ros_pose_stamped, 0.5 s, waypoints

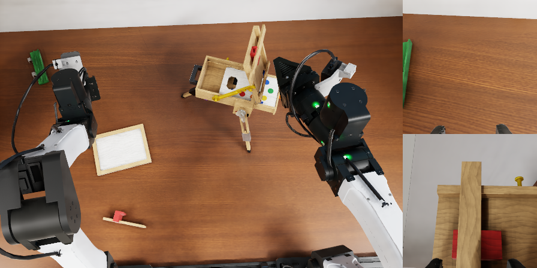R 399 -147 306, 91 38 -18, -7 -29 -95, 34. L 514 346 123, 85 30 -44, 27 -95 -13, 27. Camera 27 32 896, 37 -2 -93, -5 -100 0
right_pose: {position: {x: 0.3985, y: -0.1474, z: 0.3058}, orientation: {x: -0.687, y: 0.346, z: -0.418, w: 0.485}}
right_gripper: {position: 0.0342}
left_pose: {position: {x: 0.5141, y: 0.3463, z: 0.1225}, orientation: {x: -0.844, y: -0.085, z: -0.514, w: 0.127}}
left_gripper: {position: 0.0270}

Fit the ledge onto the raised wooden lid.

right_pose: {position: {x: 0.3985, y: -0.1473, z: 0.3058}, orientation: {x: -0.686, y: 0.346, z: -0.418, w: 0.485}}
right_gripper: {position: 0.0341}
left_pose: {position: {x: 0.5168, y: 0.4492, z: 0.0661}, orientation: {x: -0.833, y: -0.145, z: -0.524, w: 0.096}}
left_gripper: {position: 0.0283}
